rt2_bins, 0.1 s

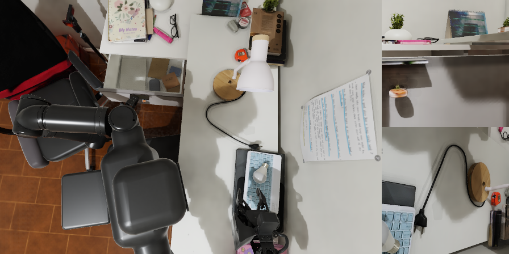R 354 -116 148, 21 79 -58, 97 -26 0, 60. L -13 428 -45, 71 70 -10, -8 -7 -99, 6. Camera 173 37 916, 5 18 -98, 96 -26 0

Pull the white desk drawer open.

0 128 128 128 128 128 128 109 127 125 128 128 128 128 255
